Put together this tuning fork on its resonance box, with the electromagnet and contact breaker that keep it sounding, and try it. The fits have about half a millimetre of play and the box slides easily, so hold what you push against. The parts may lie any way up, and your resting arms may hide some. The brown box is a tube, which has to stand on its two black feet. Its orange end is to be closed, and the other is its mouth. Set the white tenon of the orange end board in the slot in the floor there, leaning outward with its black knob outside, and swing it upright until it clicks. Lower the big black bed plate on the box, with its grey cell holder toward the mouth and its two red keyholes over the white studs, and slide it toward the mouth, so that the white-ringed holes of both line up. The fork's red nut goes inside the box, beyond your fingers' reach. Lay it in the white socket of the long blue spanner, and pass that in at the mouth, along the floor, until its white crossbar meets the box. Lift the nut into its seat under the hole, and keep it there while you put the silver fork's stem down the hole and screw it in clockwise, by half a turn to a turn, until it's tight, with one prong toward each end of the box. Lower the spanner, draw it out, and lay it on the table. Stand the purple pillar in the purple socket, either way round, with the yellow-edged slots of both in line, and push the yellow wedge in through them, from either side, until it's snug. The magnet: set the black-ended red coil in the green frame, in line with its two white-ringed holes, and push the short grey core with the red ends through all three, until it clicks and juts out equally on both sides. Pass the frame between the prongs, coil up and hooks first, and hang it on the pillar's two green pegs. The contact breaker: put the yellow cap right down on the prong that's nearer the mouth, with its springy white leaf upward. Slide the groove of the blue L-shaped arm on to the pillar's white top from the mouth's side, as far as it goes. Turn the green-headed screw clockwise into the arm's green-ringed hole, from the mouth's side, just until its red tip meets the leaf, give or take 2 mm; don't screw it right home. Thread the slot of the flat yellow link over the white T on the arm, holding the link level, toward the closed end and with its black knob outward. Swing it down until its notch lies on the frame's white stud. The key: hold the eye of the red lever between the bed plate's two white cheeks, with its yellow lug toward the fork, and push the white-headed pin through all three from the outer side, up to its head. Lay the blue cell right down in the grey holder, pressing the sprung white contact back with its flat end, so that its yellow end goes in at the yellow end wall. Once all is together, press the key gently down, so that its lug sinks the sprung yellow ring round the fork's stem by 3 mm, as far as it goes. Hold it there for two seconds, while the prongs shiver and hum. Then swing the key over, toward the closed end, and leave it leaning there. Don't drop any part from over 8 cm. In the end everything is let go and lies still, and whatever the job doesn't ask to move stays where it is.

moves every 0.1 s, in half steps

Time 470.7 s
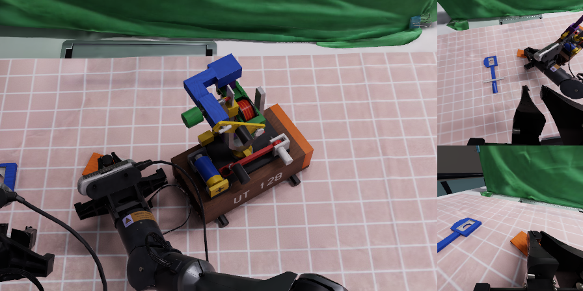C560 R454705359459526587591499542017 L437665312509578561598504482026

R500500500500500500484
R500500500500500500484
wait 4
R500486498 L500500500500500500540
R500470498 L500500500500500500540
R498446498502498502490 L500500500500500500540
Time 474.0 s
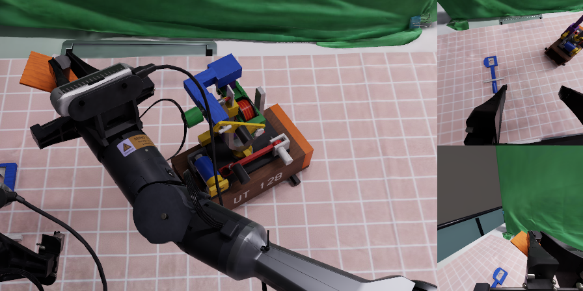C560 R453632353442498581580513558017 L437665312509578561598504482097

R519412483509492511490
R523400480509490513490
R521418484507494512490
R523418484507494510490 L494496529506498506500
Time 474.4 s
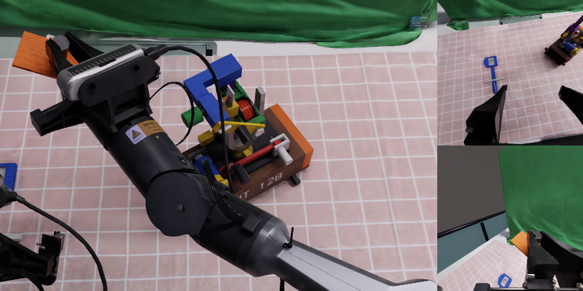C560 R456620351439492579577517561017 L437664313508578562598504482097

R527414480507492510490 L488494557515496511500
R530404478507490512490 L486486581523494512500
R527422484507494512490 L491490565519496509500
R531422484507492512490 L499492564519500509500
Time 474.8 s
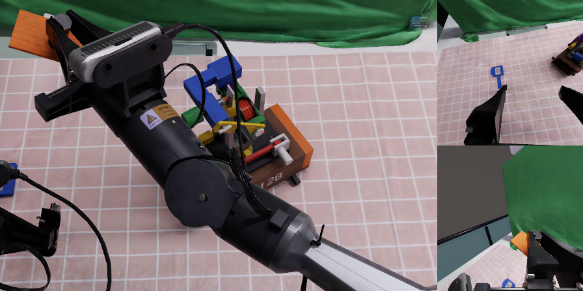C560 R459609348436488576574519565018 L435663322502572569598512485097

R535420479505492512490 L505496572523504510500
R540410477505490512490 L508494584527506512500
R533428480505492508490 L507498564521504509500
R539430481503490510490 L516502557519508507500
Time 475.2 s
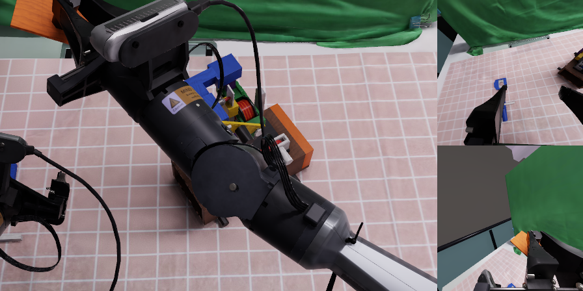C560 R464599346433483573569522569018 L436662333499564577597519485097

R547428483499488510490 L526504558518514505500
R555420480499488512490 L535506566521518507500
R543438483501492508490 L527510546514514505500
R554450492493490509490 L537514541514518501500
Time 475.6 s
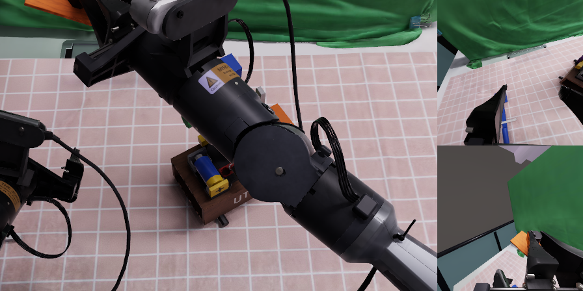C560 R471589344430481569565525572018 L440661343503555583595524480097

R564464503484488507490 L545516539514522501500
R573468507480488507490 L551518540514524501500
R554476502484492505490 L538516527510518499500
R538494505484494503490 L536518519506516498500
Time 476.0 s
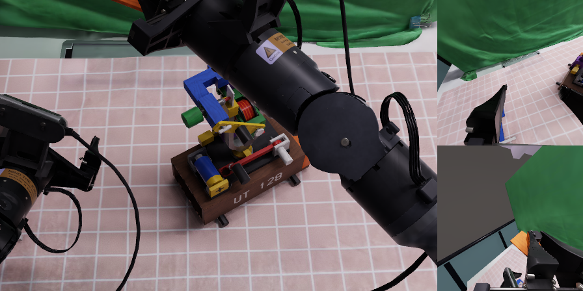C560 R481585346428485567560536572018 L446662349512549586592527472097

R529510512486498499490 L533520512502516498500
R527514514488498497490 L533520510502514498500
R527510514490500499490 L529520508502514498500
R525506510492500499490 L525518506500512498500
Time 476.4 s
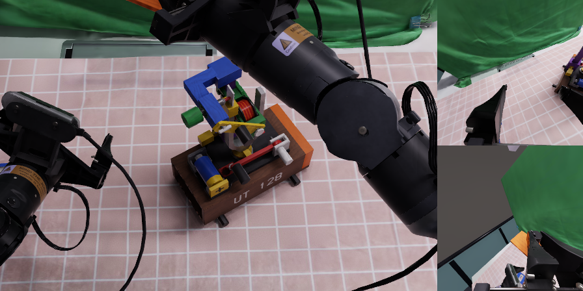C560 R485588349427491568559541570018 L450663351518547587590527466097

R521504507494500500490 L522518504500510498500
R518504505494500500490 L518518503500510500500
R518504505494500498490 L518516503500510500500
R518506505494500498490 L518516503500510500500
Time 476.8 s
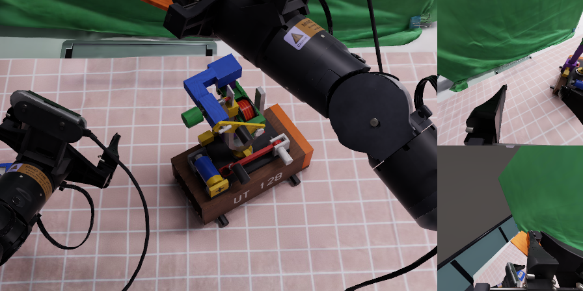C560 R487590350427494568559544568018 L452664352522545586589527463097

R516504503494500500490 L516516501498508500500
R512500501 L512516499498506498500
R508496497 L508514499
R506496498 L506512498
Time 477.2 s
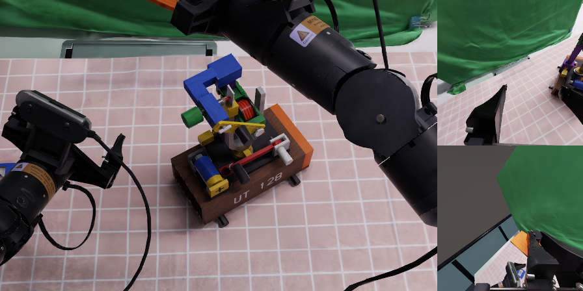C560 R488591351427495568559545567018 L454665352524545586588527461097

R506496496 L504512498
R506494496 L502514498
R506496498 L502512498
R504498500 L502512498
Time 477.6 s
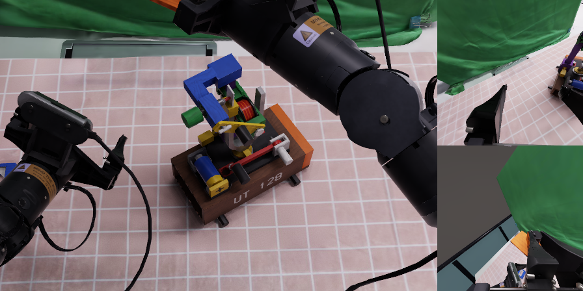C560 R489590351427495568559545567018 L454665352525545586588527460097

L502508498
L500504498
hold
hold
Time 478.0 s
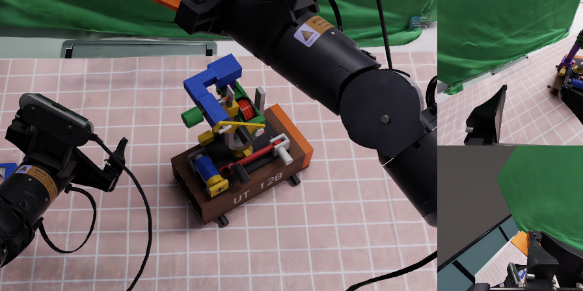C560 R489590351427495568559545567018 L455666352525546585588526460097

R515520515490500499490 L520508503500510498500
R532540532480502497490 L538516505500520496500
R543556543472502498490 L555522506500526496500
R530544532478502500490 L540516505502520498500
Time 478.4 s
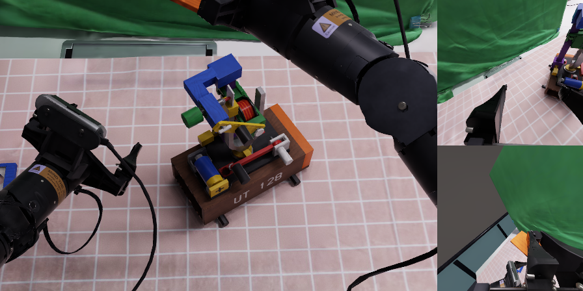C560 R494595355428503569561550562018 L460670353535546582584525451097

R528548532478502500490 L538514501500520496500
R531558538474502502490 L542516497500522494500
R537570545468504502490 L552522494497526492500
R525558536476502502490 L536514495498520494500
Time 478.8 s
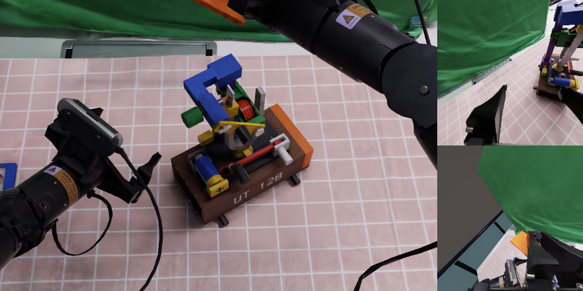C560 R501602360430511570562557554018 L468673352546546576577522440097

R523562534474502502490 L533516492496518494500
R527566536472504502490 L535518489496520494500
R535576544468506504490 L543524487493526492500
R525560534476504504490 L531514492496518494500
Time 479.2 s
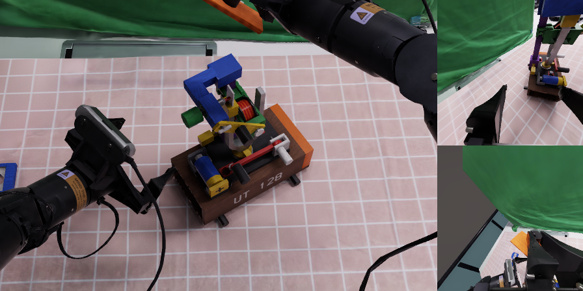C560 R507611365432520570564563544018 L474678349557547567570516430097

R526564532476504504490 L531514488494518494500
R530568532472504504490 L533514486494520494500
R537576537468506506490 L539520481491524493500
R526560530474504506490 L527514488494518494500
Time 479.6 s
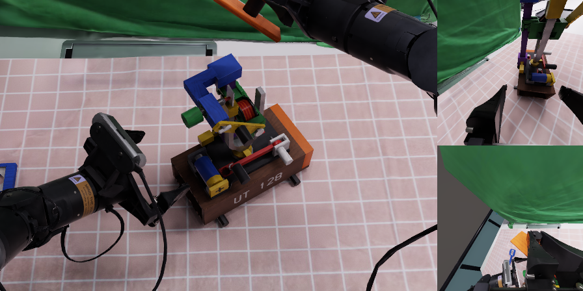C560 R513620370434528569564569534018 L480682346566549557561510421097

R526564526474504506490 L527514486494516494500
R530568526472504506490 L529520484492518495500
R538578529469506508490 L537526479489522493500
R526562524477506508490 L527516488492516495500
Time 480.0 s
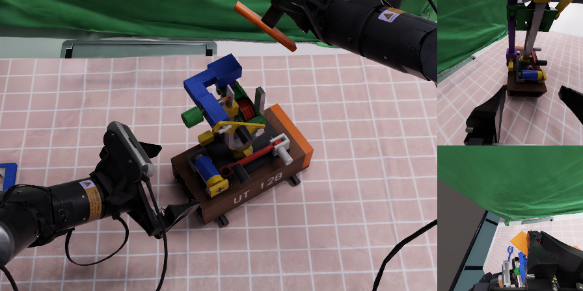C560 R519629374435536567564574522018 L484687342573550547553503415097

R528564522475506508490 L516502497498510496500
R530568522473506510490 L506492504
R540578525469508510490 L502490506
R528562520477506508490 L502492506
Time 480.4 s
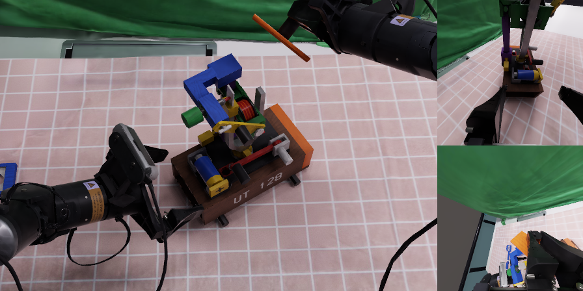C560 R526639377437542565562578510018 L486688341575550544550501413097

R527564516475506510490 L503492508
R529570516473506512490 L500494506
R537580517469506514490 L500496504
R539588517467508514490
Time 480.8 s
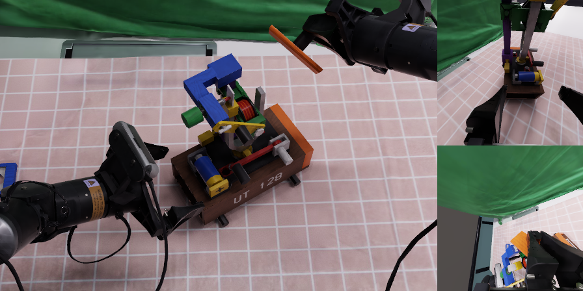C560 R532649379437548561559581497018 L486687342575549544550501413097

R539590513465508515490
R535584511467508516490
R535584507467508516490
R534586505467508518490
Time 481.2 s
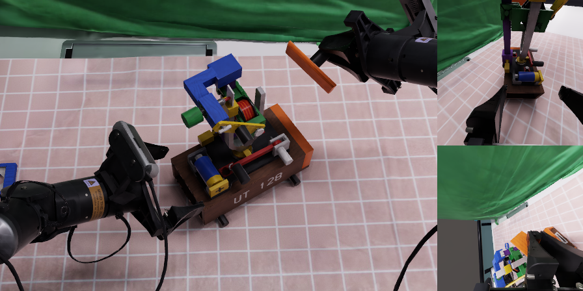C560 R539661380437554556553582480018 L486687342575549544550502413097

R530580504469508518490
R528584500467508520490
R526586496465508521490
R522578496469506520490
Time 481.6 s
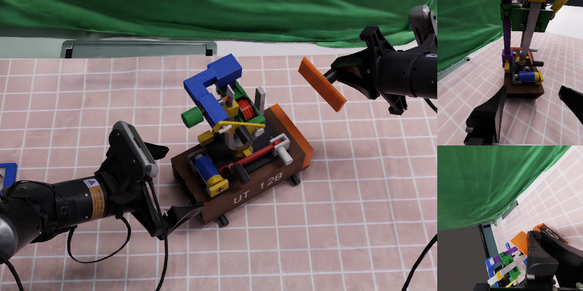C560 R545674380436557550545582464018 L486687342575549544550502413097

R518582493469508520490
R515584491468508522490
R511574491472506522490
R509578487470506524490
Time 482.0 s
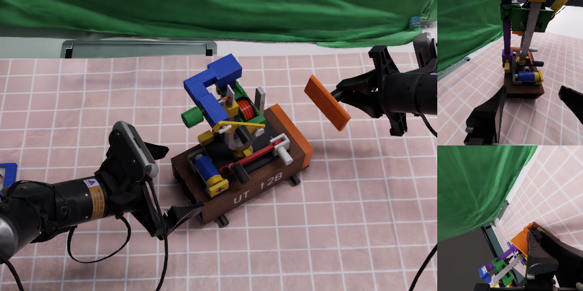C560 R549686379432559544535579450018 L486687342575549544550502413097

R505582484468508524490
R501572484472506522490
R495568482474506522490
R491560483476504522490
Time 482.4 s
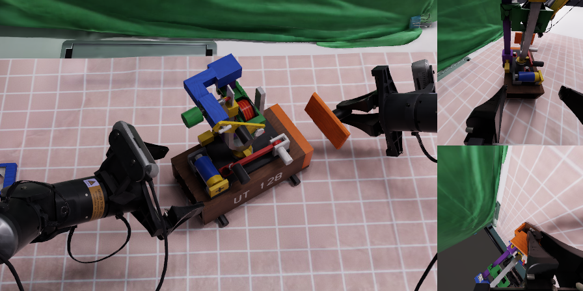C560 R550697376428558539526574438018 L486687342575549544550501414097

R491554485477504520490
R491546487481504517490
R491538487483502515490
R489532489485502513490
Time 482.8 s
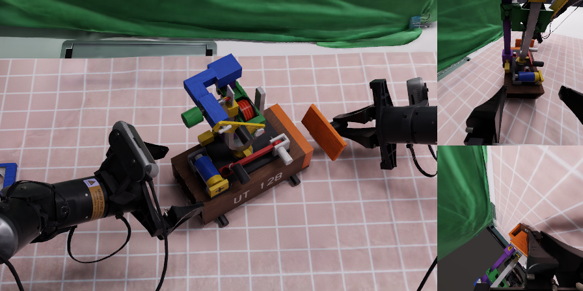C560 R549703375426556536521570432018 L486687342575549544550501414097

R489528489487502513490
R489524491489502513490
R489524491489502511490
R489524491489502511490
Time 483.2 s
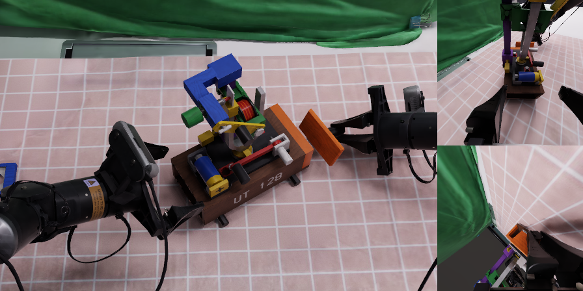C560 R548707373424555534518568429018 L486687342575549544550502414097

R489524491489500511490
R491520491491500511490
R491514493493500509490
R494508496494502506490
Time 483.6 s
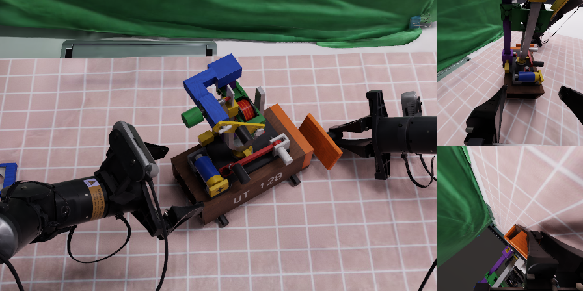C560 R548709373423555532516566427018 L486687342575549544550502414097

R494506496496502506490
R494506496496500506490
R494506496496500506490
R496506498
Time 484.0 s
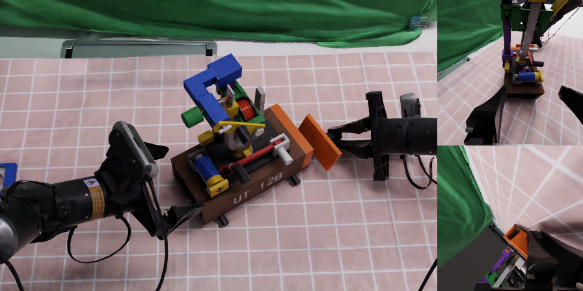C560 R547709372422554532515565426018 L486687342575549544550502414097

R496504498
hold
hold
hold
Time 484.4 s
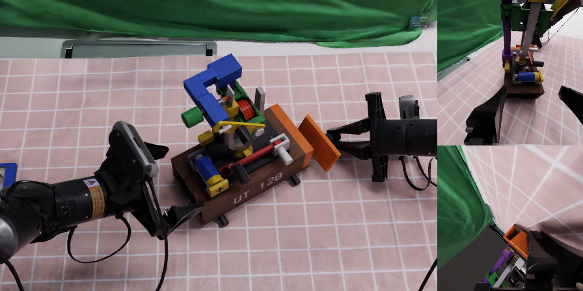C560 R547709372421553532514565425018 L486687342575549544550502414097

L508506505
L517512513
L523518516
L525520516500498502500
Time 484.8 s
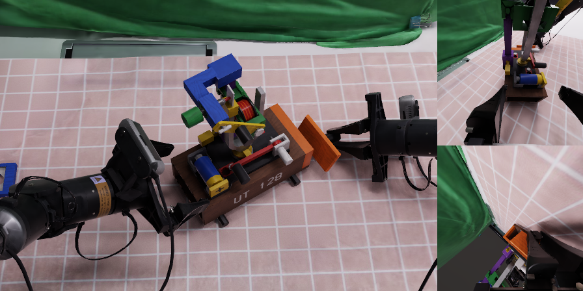C560 R547709372421553532514565425018 L488689344575549544550501414097

L517514511
L513512511
L515512511
L517512509
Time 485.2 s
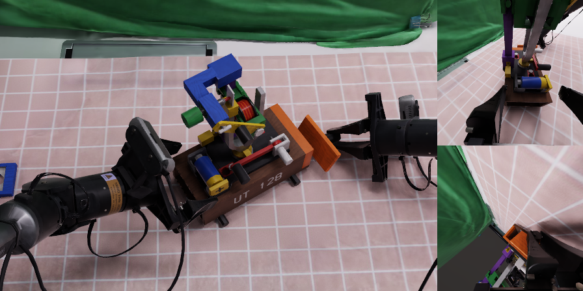C560 R547709372421553532514565426018 L491691346575549545551502414097

L515512509
L513510507
L513510507
L513512507
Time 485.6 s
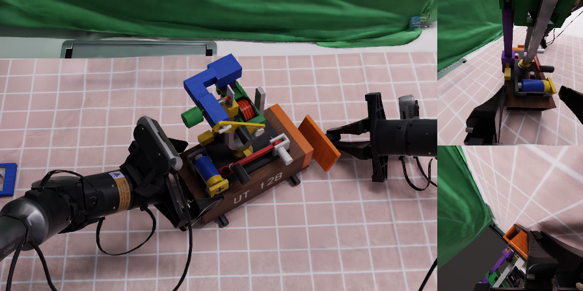C560 R547709372421553532514565426018 L493692347575549545551502414097

L510512505
L506508504
L504504502
hold
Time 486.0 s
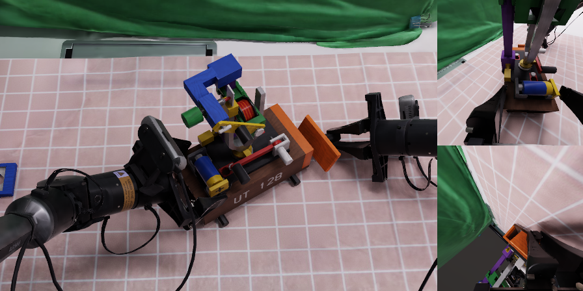C560 R547709372421553532514565426018 L494693348575549545551502414097

hold
hold
hold
hold
hold
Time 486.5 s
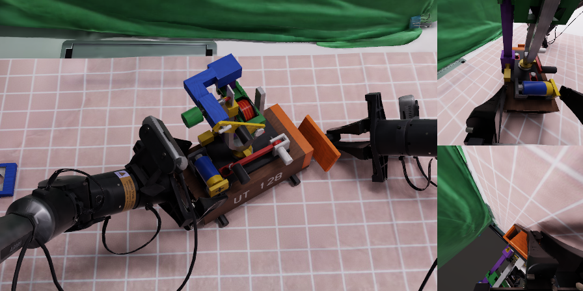C560 R547709372421553532514565426018 L494693348574549545551502414097

L500502500500500500494
L500500500500500500494
L500500500500500498489
L500500500500500498489
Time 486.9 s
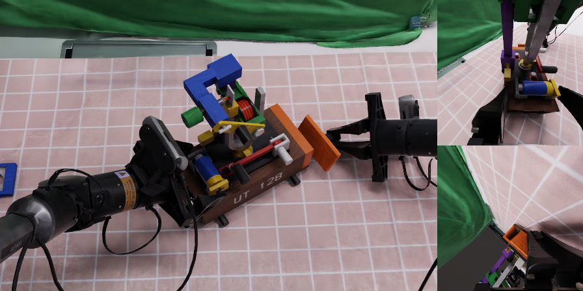C560 R547709372421553532514565426018 L494693348574550545551502414086

L500500500500500500489
L500500498500500500489
L500498498500500500489
L500498498500500500489
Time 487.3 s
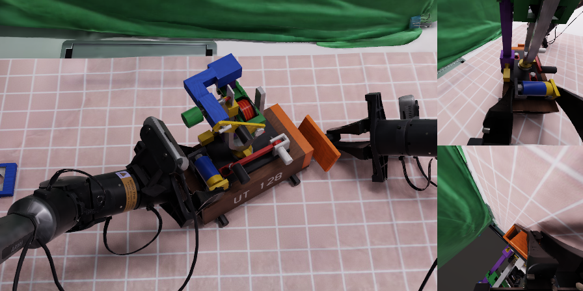C560 R547709372421553532514565426018 L495693348574549545551502414072

L498500500500500500489
L498500500500500500494
L500498500500500500494
L500498498500500500494
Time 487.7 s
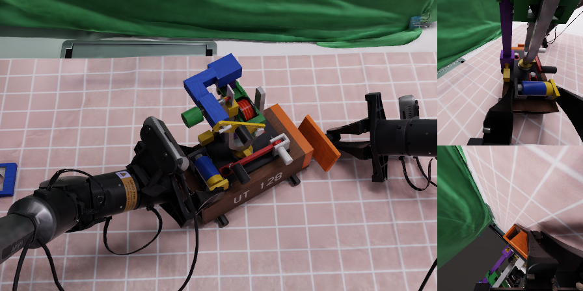C560 R547709372421553532514565426018 L495693348574549545551502414071

L500500498500500500504
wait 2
R493498509
R485494519500496500490
R478492524
R475492520498494500490
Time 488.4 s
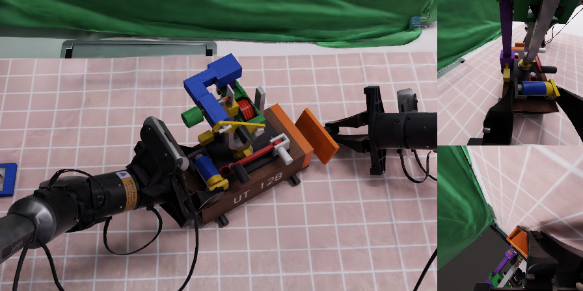C560 R546709375421552532514566426018 L495693348574549545551502414071

R475496514498492500490
R482498505498494498490
R486498505
R486498507498496498490
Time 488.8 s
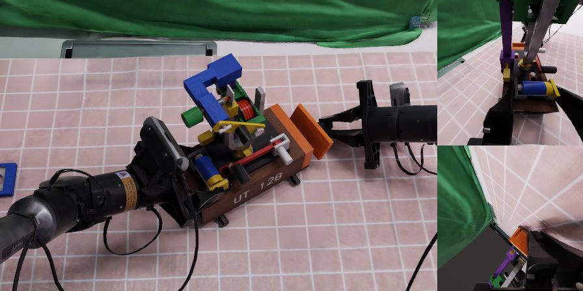C560 R544708377420552530515565426018 L495693348574549545551502414071

R485498511
R483498509500494500490
R484498505
R488498501
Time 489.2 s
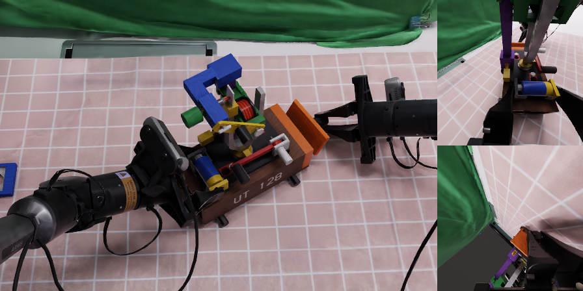C560 R542708379419552529516566426018 L495693348574549545551502414071

R492498499
R494500498
R496500498
R496500498
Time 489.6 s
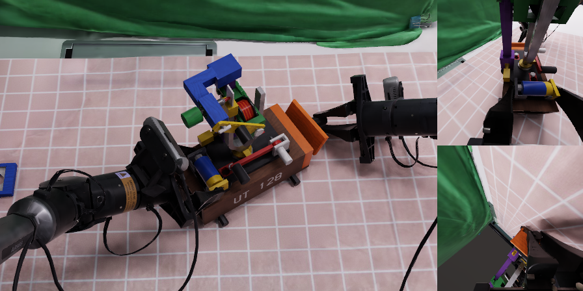C560 R542708379419552528517566426018 L495693348574549545551502414071

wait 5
R498500500
R496500498
R494500496
R492500497
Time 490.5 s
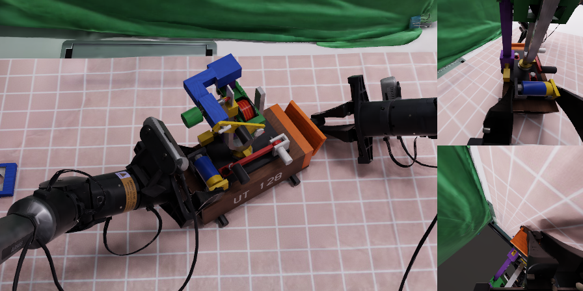C560 R541708379419552527518565426018 L495693348574549545551502414071

R492500497
R492502495
R494502496
R498500502
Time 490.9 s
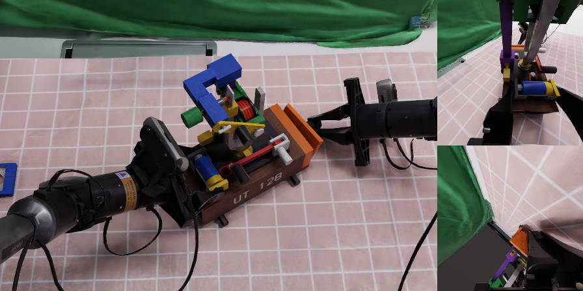C560 R539709378419553526518565426018 L494693348574549545551502414071

R498496506
R496496506
R496496506
R497496508
R494496506
R492496503502506500490
R492496501502506500490
R494496498502508500490
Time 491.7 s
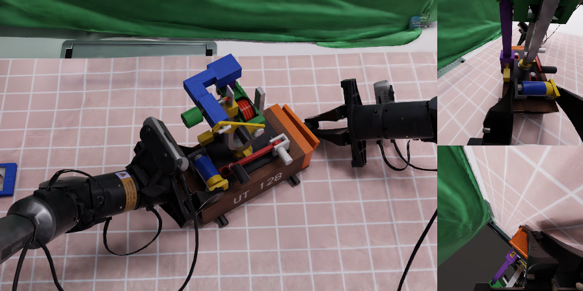C560 R538709377419553527518564426018 L494693348574549545551502414071

R496494500502508500490
R498492500502508500490
R500492500502506500490
R500492502504506500490
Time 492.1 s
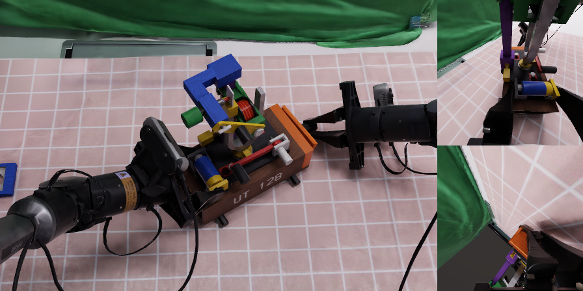C560 R538709377420553528516564425018 L494693348574549545551502414071

R502492504
R500492504
R502492504
R502492504
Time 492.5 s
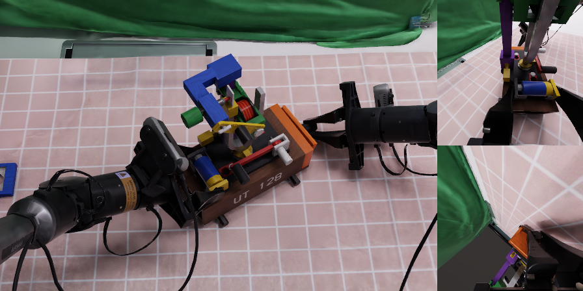C560 R538709377420553529516565425018 L494693348574549545551502414071

R502492504
R500494504
R500496502
R500496502
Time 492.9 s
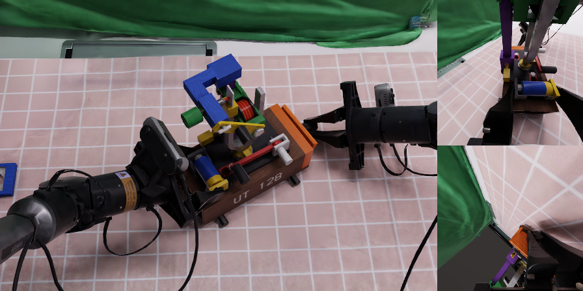C560 R538709377421553530515565426018 L494693348574549545551502414071

R500496502
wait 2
R498498500
R498498498502502498490
R496500498
R496500496504502496490
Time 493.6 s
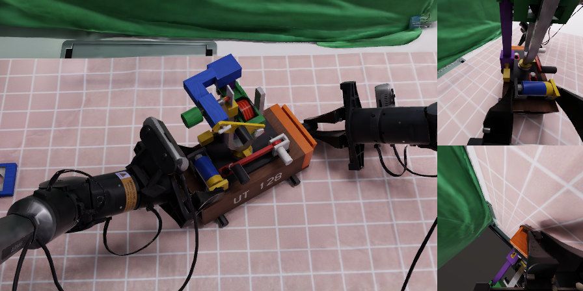C560 R538708377422554531515566426018 L494693348574549545551502414071

R496502496
R496504498
R496508498
R496508498
